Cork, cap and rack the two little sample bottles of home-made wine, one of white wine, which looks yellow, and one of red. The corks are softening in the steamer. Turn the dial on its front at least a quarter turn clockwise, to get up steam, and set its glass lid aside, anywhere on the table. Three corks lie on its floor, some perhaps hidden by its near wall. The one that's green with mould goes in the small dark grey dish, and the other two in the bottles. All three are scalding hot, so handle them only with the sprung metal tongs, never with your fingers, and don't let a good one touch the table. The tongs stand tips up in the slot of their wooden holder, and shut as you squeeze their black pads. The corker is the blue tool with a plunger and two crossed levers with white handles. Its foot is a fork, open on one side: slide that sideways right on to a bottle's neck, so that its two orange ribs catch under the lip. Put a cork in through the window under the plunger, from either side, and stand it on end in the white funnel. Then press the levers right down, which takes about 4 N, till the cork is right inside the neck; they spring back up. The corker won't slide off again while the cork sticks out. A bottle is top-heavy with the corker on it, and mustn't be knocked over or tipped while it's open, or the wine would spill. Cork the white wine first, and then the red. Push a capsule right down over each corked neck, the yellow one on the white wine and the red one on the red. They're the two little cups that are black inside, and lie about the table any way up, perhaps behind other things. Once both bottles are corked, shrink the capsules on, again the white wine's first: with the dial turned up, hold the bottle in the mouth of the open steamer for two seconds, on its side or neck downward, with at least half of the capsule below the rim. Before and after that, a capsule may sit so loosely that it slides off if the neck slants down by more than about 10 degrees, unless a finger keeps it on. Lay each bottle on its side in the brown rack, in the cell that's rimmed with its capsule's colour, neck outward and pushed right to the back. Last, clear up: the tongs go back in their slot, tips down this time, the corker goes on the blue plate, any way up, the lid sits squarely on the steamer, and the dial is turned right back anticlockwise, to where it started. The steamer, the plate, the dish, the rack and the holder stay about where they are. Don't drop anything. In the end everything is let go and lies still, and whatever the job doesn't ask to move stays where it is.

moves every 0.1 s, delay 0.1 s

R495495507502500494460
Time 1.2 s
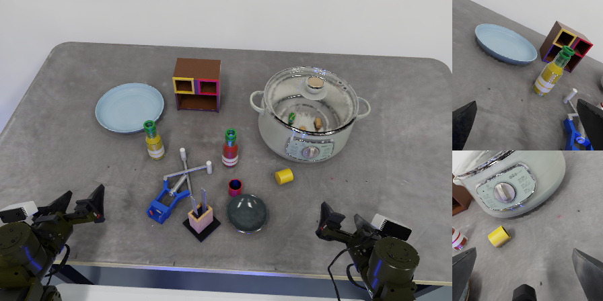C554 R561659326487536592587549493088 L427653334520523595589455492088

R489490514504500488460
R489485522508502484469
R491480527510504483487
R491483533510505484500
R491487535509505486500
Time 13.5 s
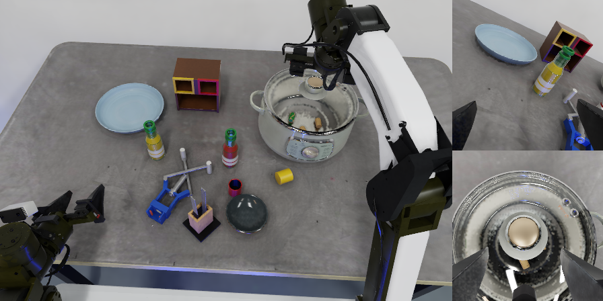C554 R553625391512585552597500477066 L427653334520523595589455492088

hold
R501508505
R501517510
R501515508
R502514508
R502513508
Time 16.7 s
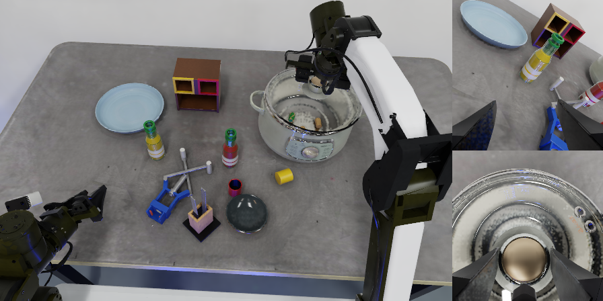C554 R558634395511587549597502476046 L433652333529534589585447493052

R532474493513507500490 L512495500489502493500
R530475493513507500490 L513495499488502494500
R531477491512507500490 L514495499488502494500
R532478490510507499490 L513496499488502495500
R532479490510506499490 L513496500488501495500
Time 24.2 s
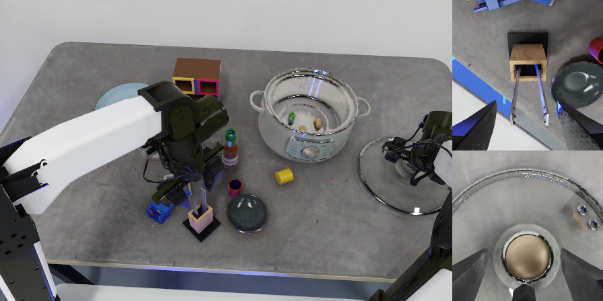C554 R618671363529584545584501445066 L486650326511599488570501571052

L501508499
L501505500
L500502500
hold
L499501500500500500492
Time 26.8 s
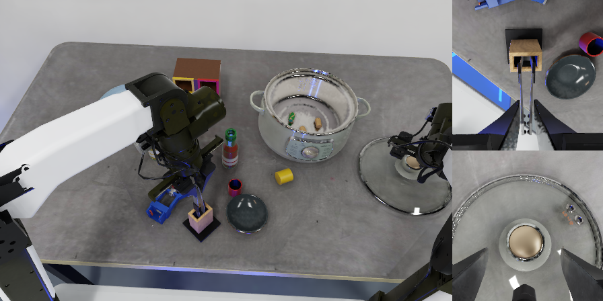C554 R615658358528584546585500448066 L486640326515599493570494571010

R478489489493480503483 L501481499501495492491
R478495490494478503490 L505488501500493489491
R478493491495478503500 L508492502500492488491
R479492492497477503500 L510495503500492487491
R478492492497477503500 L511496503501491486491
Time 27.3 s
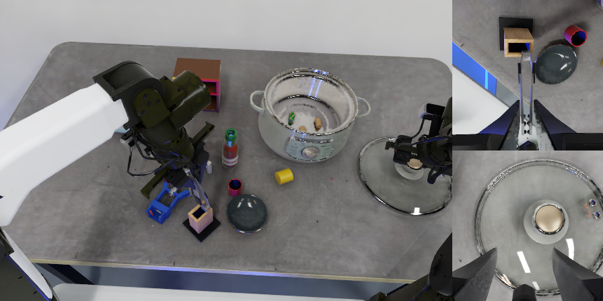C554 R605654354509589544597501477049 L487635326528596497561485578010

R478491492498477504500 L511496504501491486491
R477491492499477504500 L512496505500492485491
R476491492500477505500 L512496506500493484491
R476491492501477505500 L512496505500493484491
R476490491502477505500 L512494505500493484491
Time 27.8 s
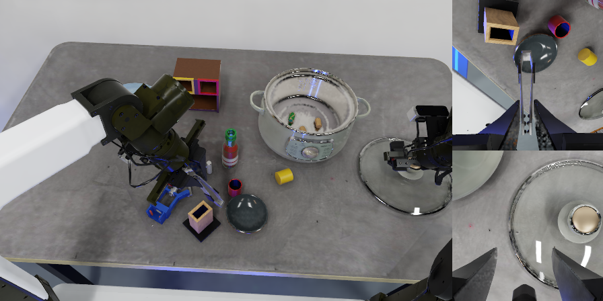C554 R597651351491590543600507507049 L490635327545589501546475585010

R476490491503477505500 L512494505500493484491
R475489491504477506500 L513494505500494483491
R475489491505477507500 L513494505500495483491
R475489491507478507500 L513493506500496483491
R474489491508478507500 L513492506500496482491
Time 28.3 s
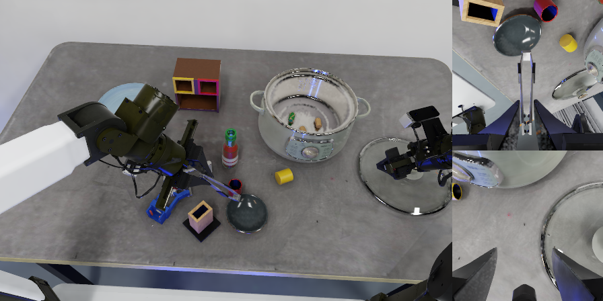C554 R587647347470586541591513540049 L493635329563577506529468590010

R474488490508478507500 L513491506500497482491
R473489489508479508500 L513490505500498482491
R474489489510480508500 L513491505500499482491
R474488490511480508500 L513491505500499482491
R474489490511481509500 L513490505500500481491
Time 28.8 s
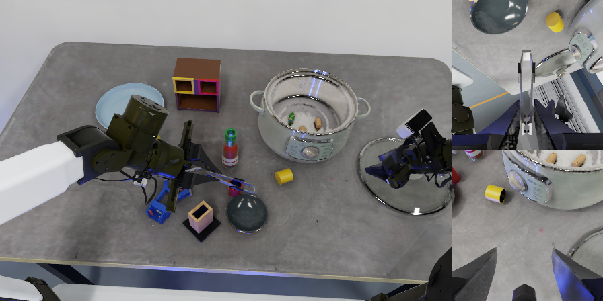C554 R576643344451578539573512568049 L498635331579560509515466593010

R473489489512481509500 L513488505500501481491
R473488489513482509500 L513488505501503481491
R473487489514482510500 L513489504501504481491
R473487489514483510500 L512489503501505482491
R473487488514484510500 L512488503501505482491
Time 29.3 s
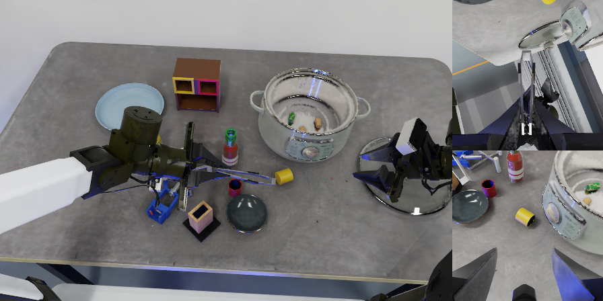C554 R566639340433564537551502586049 L502634334592539508506466594010

R473487488515485510500 L512488504501506482491
R473486489516486510500 L512489503502508483491
R474486489516486511500 L512489502502510484491
R475486489516487511500 L511489501503511484491
R477487489515489511500 L510490501503511486491
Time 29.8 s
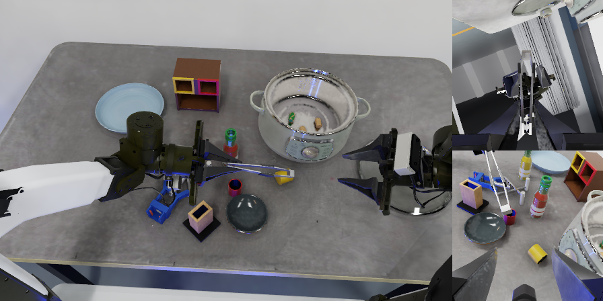C554 R555634336418547534530485594049 L508633337599516500506467594010

R480487491514491509500 L508489500503510488491
R483488492511492508500 L506489500503509490491
R489491495506495506500 L504490499504506494491
R490493495504497506500 L503492498504505495491
R490494495504497506500 L503494499503506495491
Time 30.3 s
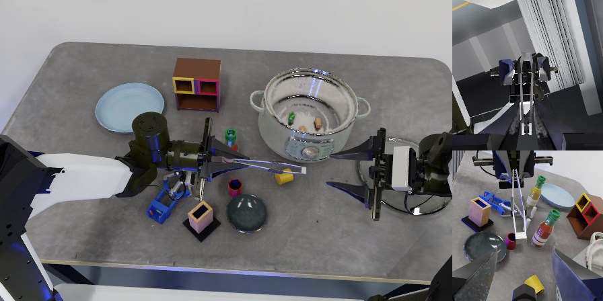C554 R548631333411534530520470593049 L511631338599503490510465593010

R490493495505497506500 L504495499503507495491
R491492496505497506500 L503494498503506495491
R491492495505497506500 L503494498503506496491
R491492495504497506500 L503495499503506496491
R493494496502498504500 L502495498503505497491
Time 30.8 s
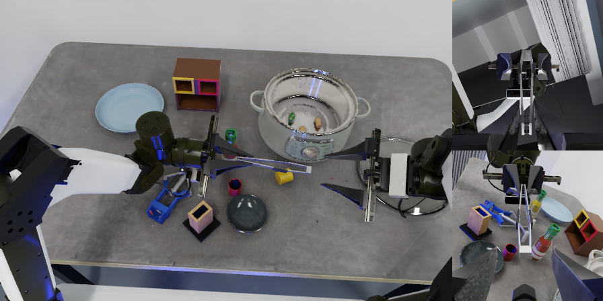C554 R545629332408528529517461591049 L513631338599497484514464592010

R496495498500499503500 L500496497502503498491
R497496498499500503500 L500496497502502498491
R498496498499500503500 L500497498502502499491
R498496498499500503500 L500498498
R498496498498500503500 L500498498
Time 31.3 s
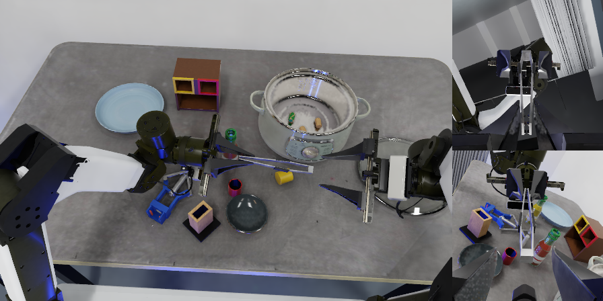C554 R544629331408526528516460590049 L514630338598496482515463592010

R498497499
R499498500
hold
hold
hold
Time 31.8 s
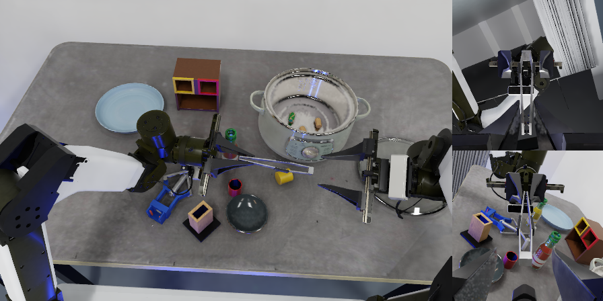C554 R543628331407524527517461591049 L514630338598496481516462591010

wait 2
R489503503
R477505506
R474506510499501500500
R479505513
R485505511498502500500
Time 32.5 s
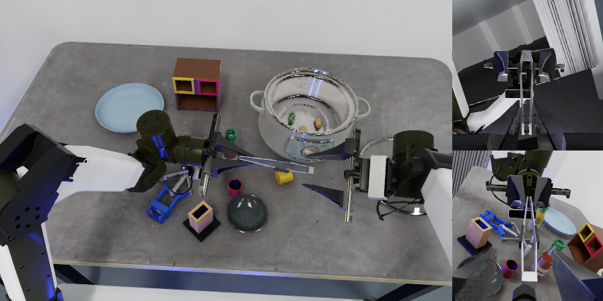C554 R534630333406524526516461591049 L514630338598496481516462591010

R488505509
R489504507
R491504507
R494503506
R494503505
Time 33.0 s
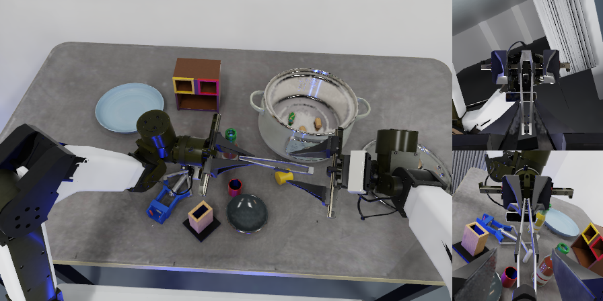C554 R529632335406524526516463591049 L514630338598496481516462591010

R494503505
R494502505
R495502505
R497502504
R500502503
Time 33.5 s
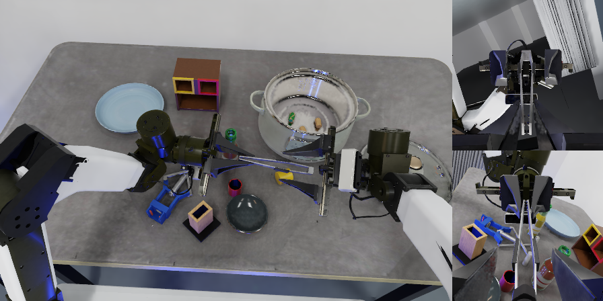C554 R526632336407524526516463592049 L514630338598496481516462591010

R501501503501501499477
R501502502501501499477
R501501502501501499488
R501500503
R501500502
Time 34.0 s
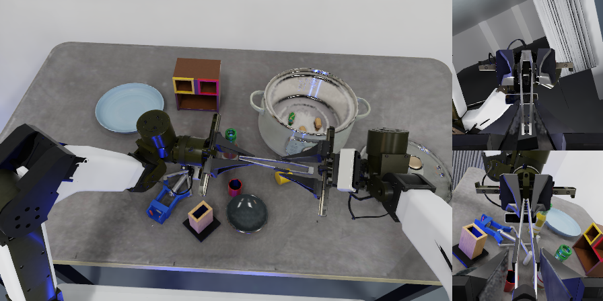C554 R526633336407524526517464592027 L514630338598496481516462591010

hold
hold
hold
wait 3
L500500500500500500540
L500500500500500500540
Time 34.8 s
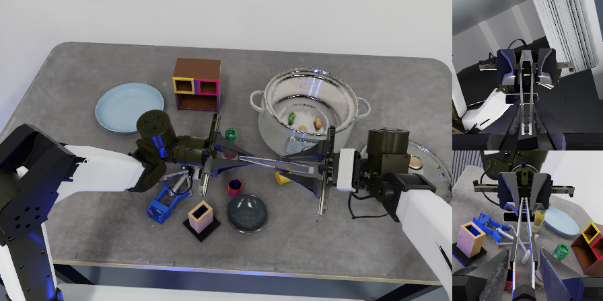C554 R526633337407525527517463591027 L514630338598496481516462591015

L500500500500500500529
L500501500500500500509
hold
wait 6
R499485503504500496500 L490501502
R499471505508500493500 L480502504
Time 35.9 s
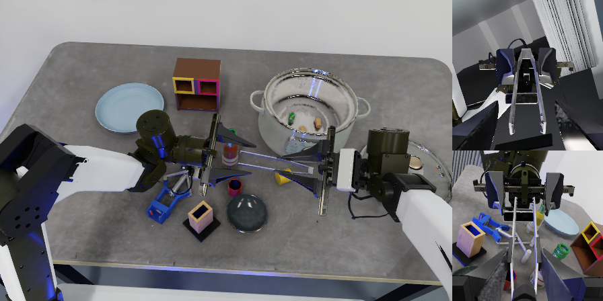C554 R526632337407525528517462591028 L513630338598495481516462591048

R500466505510499491500 L475502504
R500469507510499489500 L474503502501497501515
R500470509510499487500 L473506501503495502515
R500477508508499489500 L478506501503495502508
R500484508506499490500 L484510500506491504500
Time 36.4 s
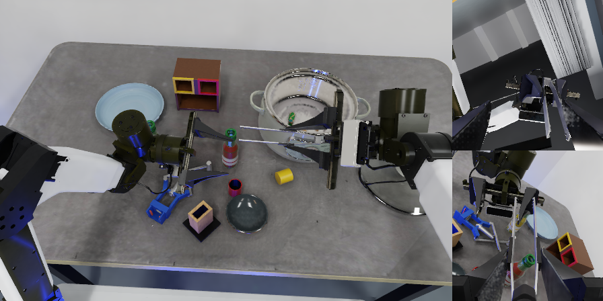C554 R526613342412536532507443582028 L500631341599497486511459591063

R500485511506499489500 L487514499508487507500
R501485514507498488500 L487517501510485511500
R501488515506498487500 L487519503510486513500
R501493516506498486500 L486520502511488516500
R501494517506498486500 L486520501511490517500
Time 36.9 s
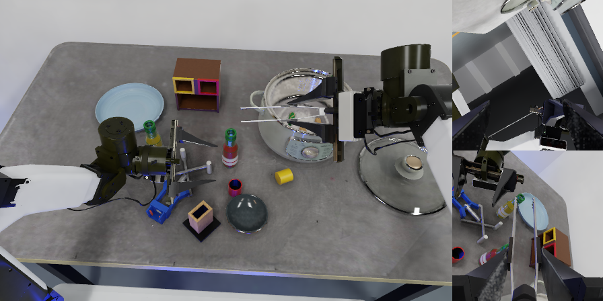C554 R527606349419548534493435575028 L494637340599513505503446584063

R501499519505498486500 L486520500510493519500
R501503519504498486500 L486520500509495519500
R502507520503498486500 L486518500509497520500
R502508521503498486500 L487515501510499520500
R503511522503498485500 L487515500509501521500
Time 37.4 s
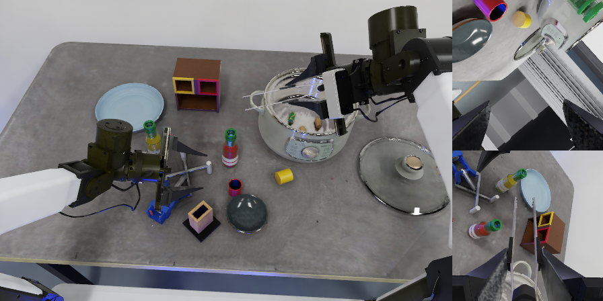C554 R527605358429561536477433570028 L489644340592537515513436576063

R503513522503498485500 L487515499508503521500
R503515522503498485500 L488514498508505521500
R504516522503498485500 L488514498507507520500
R504517522503498485500 L488513498506509520500
R504517521503498485500 L487513498506509520500
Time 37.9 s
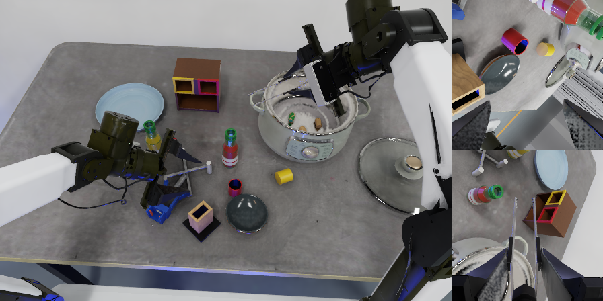C554 R529611369444574537459436565028 L484650340578561515539434565063

R505518521503497485500 L487513497505511520500
R505518521502497485500 L488512498504512519500
R506518520502498485500 L488512497504513518500
R505517518502498485500 L488511497503514518500
R506515517503497486500 L488511497502514517500
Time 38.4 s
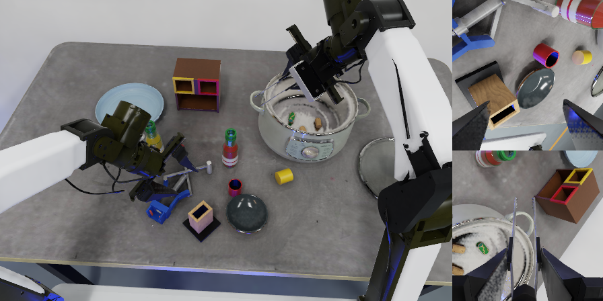C554 R532618380462584539442445561028 L479655339561579507567445550063

R506515516503497486500 L487511497502515517500
R507514516503497485500 L487510497501516516500
R507513516503497485500 L488509497501517516500
R507512514503497485500 L488509496500517515500
R507511513503497485500 L488509496499517514500
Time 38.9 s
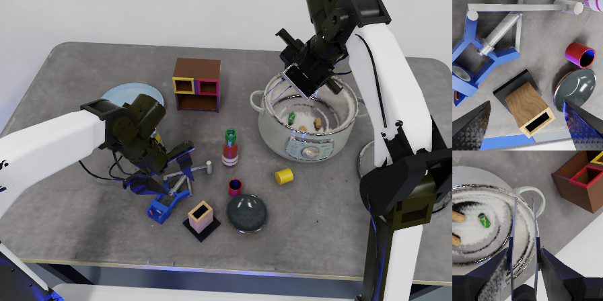C554 R535623387479588543428457555028 L475660338541591496588462529063

R507509512503497485500 L487509497498518514500
R508507511503497485500 L487508497497518514500
R509506509503497485500 L488507496497519513500
R509504509504496485500 L488507495496519512500
R508502509504496485500 L488507496496519511500
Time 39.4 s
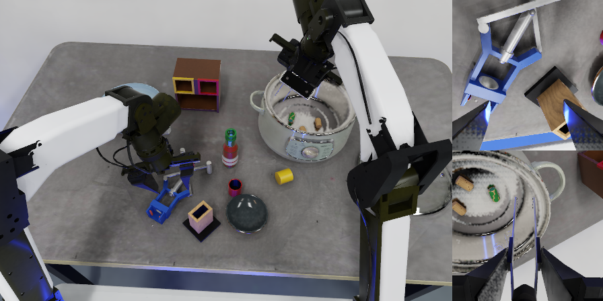C554 R539625392497588547417471548029 L471664338521597484598480503063

R508501510504496485500 L488507496495519511500
R507508507501497486500 L488506496494519511500
R507515506499497487500 L488506496494519511500
R505524504497498490500 L488505496493519510500
R504528503496498492500 L489504496493518509500
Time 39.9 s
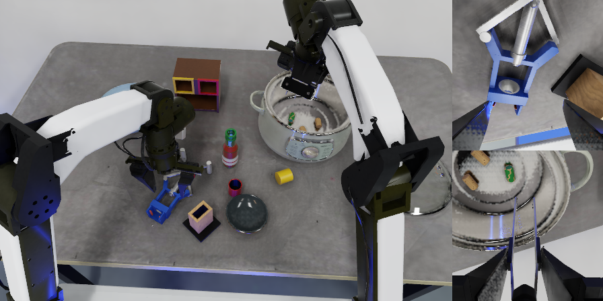C554 R542628395512586550411487543029 L467668337500597474596493474063

R502521502497499494500 L490503496495512507500
R501516502497499496500 L492501496496509505500
R500516501497500497500 L494500497496507504500
R500518500496500498500 L494501497496506504500
R500516500496500498500 L494500497497505504500
